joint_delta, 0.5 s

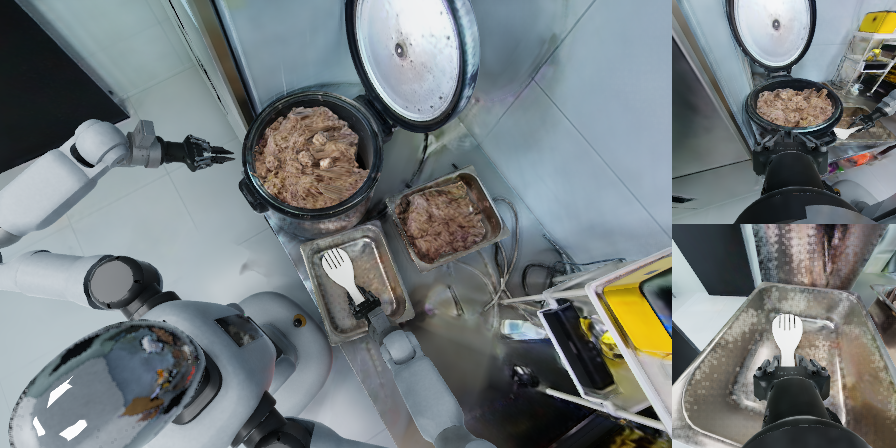R joints -151 -35 63 112 59 3 -7, 343 -103 16, 19 67 -72, 96 -27 0, 36. L joints 159 -39 -125 -128 -71 36 37, 352 369 318, 69 -40 -61, -50 -86 1, 16. Camera 223 -134 1219, 20 18 -96, 68 -73 0

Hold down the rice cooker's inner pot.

R510492485500507509504464 L506531497506504507502484
